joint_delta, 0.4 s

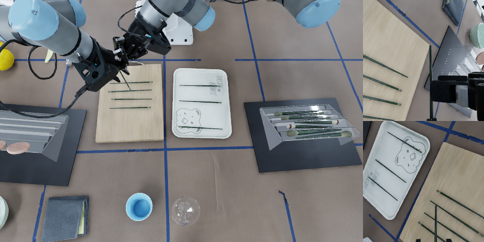R joints 43 -62 104 -76 139 42, 415 -140 194, -20 38 -90, 42 -80 -43, 35. L joints -16 -136 -92 -129 -86 252, 363 -151 185, 32 -62 -72, 32 -64 70, 3. Camera 847 -13 808, -40 8 -91, 6 100 6

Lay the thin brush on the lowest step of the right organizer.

R493495489522500508484 L500500500500500500497
